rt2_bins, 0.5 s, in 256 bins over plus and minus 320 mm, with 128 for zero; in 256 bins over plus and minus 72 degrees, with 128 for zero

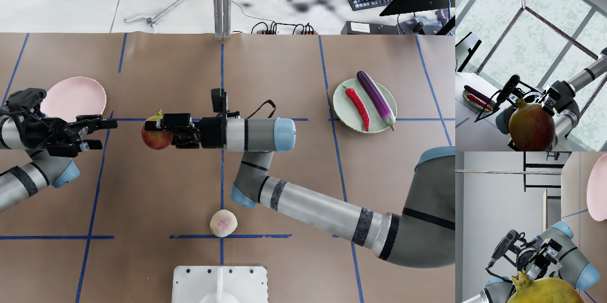R 426 149 274, 2 100 -4, 1 -4 -100, 74. L 424 245 277, -1 -100 0, -82 1 57, 87. Camera 182 -15 799, 35 -1 -94, -2 -100 1

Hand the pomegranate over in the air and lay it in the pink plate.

0 128 128 128 128 128 128 157 128 128 128 128 128 128 0
